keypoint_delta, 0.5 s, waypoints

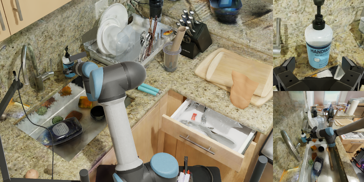R -346 1302 1577, -45 54 72, 85 0 53, 85. Camera 1563, 0 68 73, 100 0 0

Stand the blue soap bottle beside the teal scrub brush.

R457511568498501499507501502
